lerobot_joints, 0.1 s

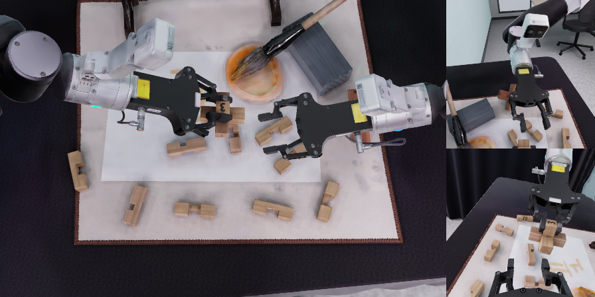R joints 52 45 -78 -70 52 -28 61, 403 -66 127, -8 97 -23, 98 11 15, 40. L joints -68 45 85 -84 -49 6 -49, 428 6 161, -2 -86 -52, -100 4 -3, 17. Camera 143 -5 860, 31 1 -95, -3 -100 -2
{"right_j1.pos": 51.7, "right_j2.pos": 45.3, "right_j3.pos": -77.9, "right_j4.pos": -69.9, "right_j5.pos": 52.4, "right_j6.pos": -28.5, "right_j7.pos": 61.1, "right_grip.pos": 57, "left_j1.pos": -68.2, "left_j2.pos": 44.7, "left_j3.pos": 84.8, "left_j4.pos": -83.9, "left_j5.pos": -49.2, "left_j6.pos": 6.0, "left_j7.pos": -49.4, "left_grip.pos": 25}

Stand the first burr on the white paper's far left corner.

{"right_j1.pos": 58.9, "right_j2.pos": 47.4, "right_j3.pos": -79.7, "right_j4.pos": -73.6, "right_j5.pos": 41.8, "right_j6.pos": -25.5, "right_j7.pos": 64.0, "right_grip.pos": 45, "left_j1.pos": -67.0, "left_j2.pos": 46.3, "left_j3.pos": 84.4, "left_j4.pos": -79.7, "left_j5.pos": -50.3, "left_j6.pos": 4.5, "left_j7.pos": -49.0, "left_grip.pos": 0}
